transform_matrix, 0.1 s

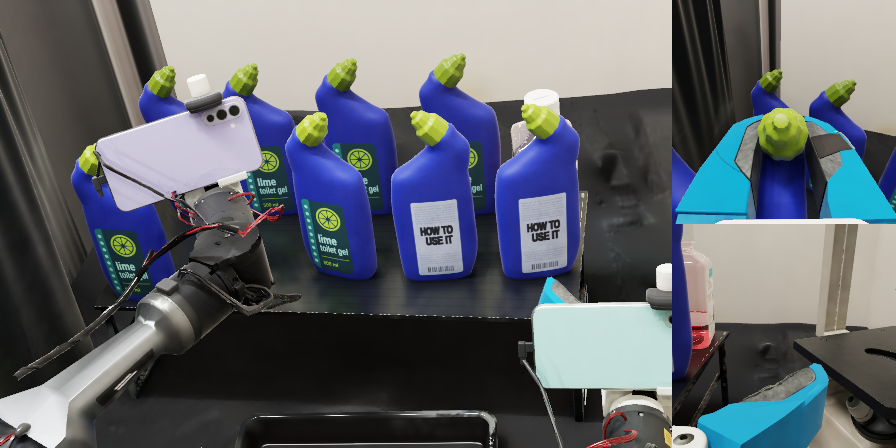R 508 -304 236, 99 -13 0, -13 -99 -3, 141. L 663 171 366, 93 37 -5, 37 -93 2, 33. Camera -268 -199 883, 80 19 -57, 12 -98 -16
right matrix: -0.001 -0.129 0.992 0.508 -0.031 -0.991 -0.129 -0.304 1.000 -0.031 -0.003 0.236; gripper: 0.141
left matrix: 0.041 0.366 0.930 0.663 0.032 -0.930 0.365 0.171 0.999 0.015 -0.050 0.366; gripper: 0.033

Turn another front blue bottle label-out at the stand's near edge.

right matrix: -0.002 -0.129 0.992 0.508 -0.031 -0.991 -0.129 -0.304 1.000 -0.031 -0.002 0.236
left matrix: 0.050 0.367 0.929 0.663 0.035 -0.930 0.365 0.171 0.998 0.014 -0.060 0.350; gripper: 0.000
